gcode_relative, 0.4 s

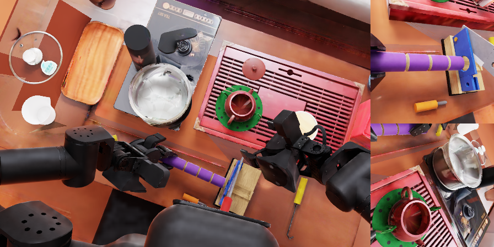R 330 -104 139, 24 69 -68, 82 -52 -23, 104. L 230 98 59, 13 -61 -78, -93 20 -31, 29. Camera 156 37 1252, 15 3 -99, 21 -98 0

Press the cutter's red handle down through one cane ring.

T1 G91 G1 X-57.1 Y51.7 Z35.8 A15.1 B-1.5 C4.7 S103.0
T2 G91 G1 X0.0 Y0.0 Z0.0 A0.0 B0.0 C0.0 S0.0
